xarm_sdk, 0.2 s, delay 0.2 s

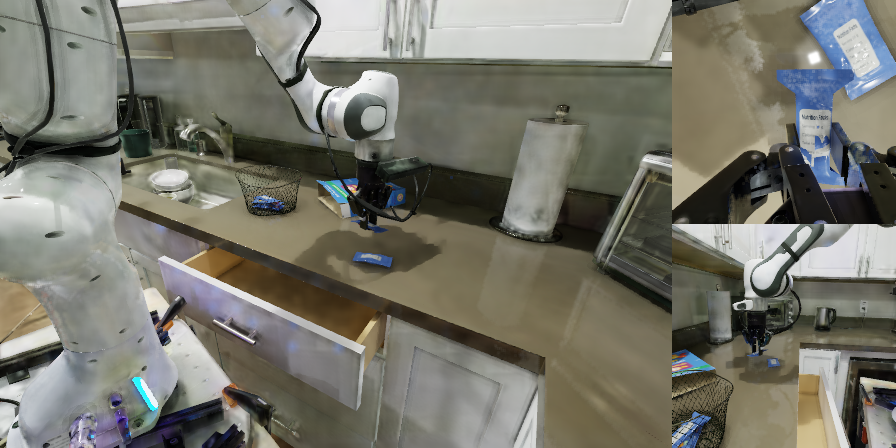R 562 -28 66, -1 0 -100, -100 6 1, 27. Camera -19 -499 430, 63 64 -44, 72 -70 2
arm.set_servo_cartesian([561.7, -28.5, 66.4, 179.6, 0.0, -93.2])
arm.set_gripper_position(258)

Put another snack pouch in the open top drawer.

arm.set_servo_cartesian([561.9, -27.9, 73.2, 179.5, 0.3, -93.2])
arm.set_gripper_position(1)
